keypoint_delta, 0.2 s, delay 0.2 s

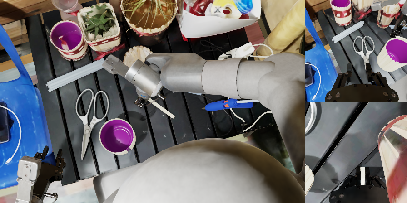R -18 1258 221, -1 100 0, 59 1 80, 8. L -254 1072 42, 17 57 80, 98 0 -21, 29. Camera 1267, 0 99 16, 100 0 0

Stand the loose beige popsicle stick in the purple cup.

R512439485476498516468499510 L500500500504500499496500501
